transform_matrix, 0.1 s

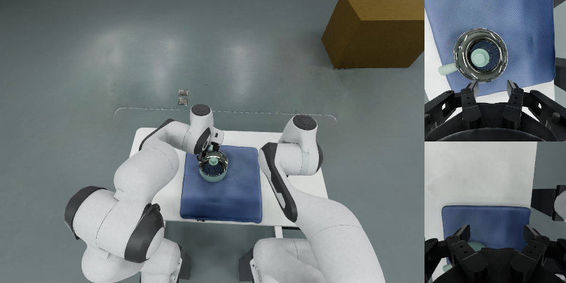R 338 -253 327, 3 -1 -100, -100 1 -3, 85. L 435 66 247, 0 0 -100, -98 21 0, 48. Camera -80 12 1181, 53 2 -84, 3 -100 0
right matrix: -0.008 -1.000 0.030 0.338 -1.000 0.007 -0.011 -0.253 0.011 -0.030 -0.999 0.327; gripper: 0.085
left matrix: -0.214 -0.977 -0.003 0.435 -0.977 0.214 -0.003 0.066 0.004 0.002 -1.000 0.247; gripper: 0.048

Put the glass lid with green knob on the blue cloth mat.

left matrix: -0.241 -0.970 -0.004 0.453 -0.970 0.241 -0.004 0.039 0.005 0.002 -1.000 0.229
